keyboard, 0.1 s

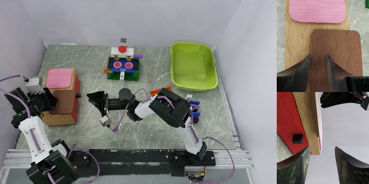R -204 797 428, -100 1 -7, -1 -100 0, 46. L -380 793 419, 8 56 83, 98 -19 4, 31. Camera 946, 3 86 51, 100 -4 0

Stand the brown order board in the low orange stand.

R> a3 x1 L> d3 x1
